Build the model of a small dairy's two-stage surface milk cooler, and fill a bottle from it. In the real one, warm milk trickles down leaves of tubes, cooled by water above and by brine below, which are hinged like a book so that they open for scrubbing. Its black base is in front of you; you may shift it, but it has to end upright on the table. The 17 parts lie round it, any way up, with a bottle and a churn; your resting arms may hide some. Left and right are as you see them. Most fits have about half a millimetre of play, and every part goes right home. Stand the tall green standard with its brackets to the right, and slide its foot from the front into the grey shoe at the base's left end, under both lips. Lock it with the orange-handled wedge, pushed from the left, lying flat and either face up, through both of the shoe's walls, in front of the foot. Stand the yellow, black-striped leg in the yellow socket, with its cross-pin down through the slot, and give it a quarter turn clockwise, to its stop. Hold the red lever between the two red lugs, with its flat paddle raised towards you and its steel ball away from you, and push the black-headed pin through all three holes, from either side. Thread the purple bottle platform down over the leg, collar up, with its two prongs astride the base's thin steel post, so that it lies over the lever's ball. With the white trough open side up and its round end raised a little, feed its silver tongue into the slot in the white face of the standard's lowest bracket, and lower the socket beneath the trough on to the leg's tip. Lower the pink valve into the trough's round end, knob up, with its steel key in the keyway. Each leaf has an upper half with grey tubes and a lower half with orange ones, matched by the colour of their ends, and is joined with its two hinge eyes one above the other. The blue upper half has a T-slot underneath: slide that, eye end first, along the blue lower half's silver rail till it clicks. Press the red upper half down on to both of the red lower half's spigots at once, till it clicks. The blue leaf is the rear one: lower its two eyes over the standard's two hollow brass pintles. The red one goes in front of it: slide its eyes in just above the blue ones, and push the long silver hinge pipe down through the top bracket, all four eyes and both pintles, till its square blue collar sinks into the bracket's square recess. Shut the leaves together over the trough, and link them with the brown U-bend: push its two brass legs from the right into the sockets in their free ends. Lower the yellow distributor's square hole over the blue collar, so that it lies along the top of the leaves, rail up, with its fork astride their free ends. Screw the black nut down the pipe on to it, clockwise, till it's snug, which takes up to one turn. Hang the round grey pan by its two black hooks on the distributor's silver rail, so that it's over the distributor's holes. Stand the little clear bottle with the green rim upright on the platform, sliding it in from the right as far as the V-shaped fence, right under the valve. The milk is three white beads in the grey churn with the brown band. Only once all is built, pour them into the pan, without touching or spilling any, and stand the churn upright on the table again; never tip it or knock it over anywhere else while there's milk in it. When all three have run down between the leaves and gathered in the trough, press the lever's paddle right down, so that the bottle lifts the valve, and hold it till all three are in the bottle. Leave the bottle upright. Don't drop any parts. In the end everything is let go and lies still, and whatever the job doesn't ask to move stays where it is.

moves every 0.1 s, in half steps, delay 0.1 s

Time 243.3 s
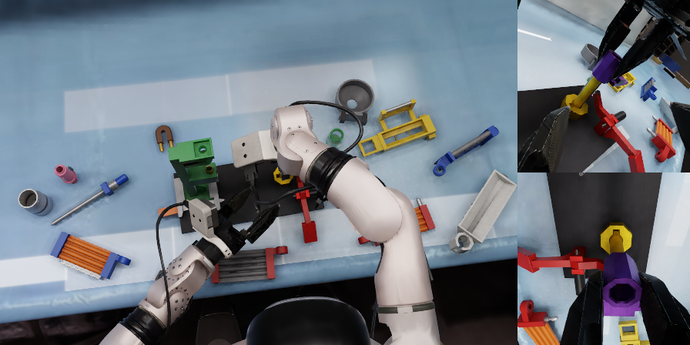C574 R513712314499600500483500598024e538654281 L503710298570508571557434451079e445695228

hold
hold
hold
hold
R500508500
R500516500
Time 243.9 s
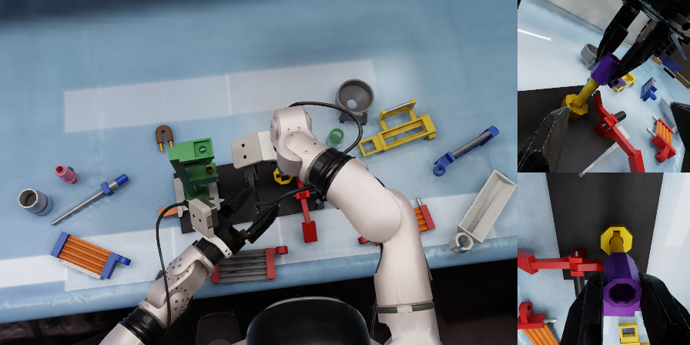C574 R513713314499600500482500598024e538655281 L503710298570508571557434451079e445695228

R500514500
R498512502
R498514502
R500514502
R500512502
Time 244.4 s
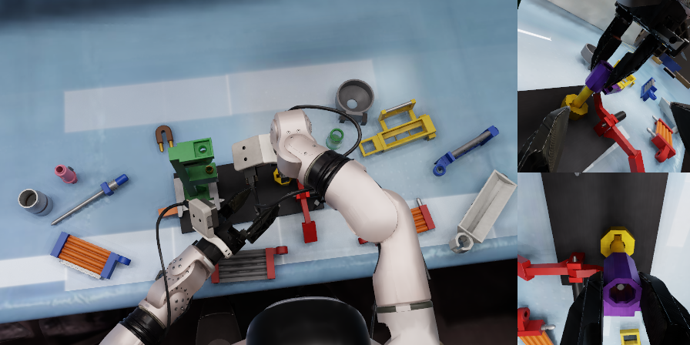C574 R513716314499600500483500599024e537657281 L503710298570508571557434451079e445695228

R500512502
R498512500
R500512500
R498508500
hold
